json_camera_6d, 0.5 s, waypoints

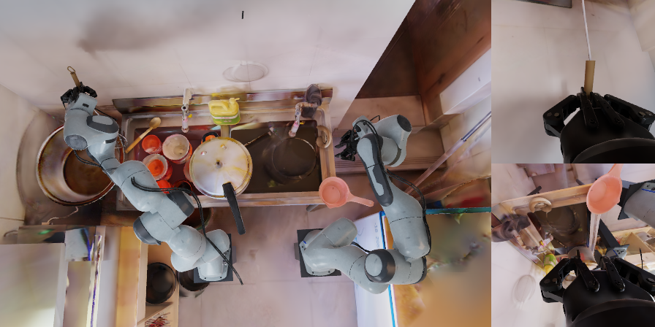R 402 -53 1464, -44 26 86, -10 94 -33, 39. L -673 -317 1368, -28 -71 64, -96 22 -18, 10. Camera 1794, -6 -24 -97
{"right": {"position": [0.402, -0.053, 1.464], "rotation": [0.892, 0.237, 0.386, -0.105, 0.937, -0.334], "gripper": 0.039}, "left": {"position": [-0.673, -0.317, 1.368], "rotation": [0.012, 0.665, 0.747, -0.959, 0.219, -0.179], "gripper": 0.010}}

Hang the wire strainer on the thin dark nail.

{"right": {"position": [0.344, -0.139, 1.306], "rotation": [0.628, 0.170, 0.760, -0.120, 0.985, -0.122], "gripper": 0.040}, "left": {"position": [-0.486, -0.375, 1.251], "rotation": [0.057, 0.627, 0.777, -0.951, 0.271, -0.148], "gripper": 0.000}}
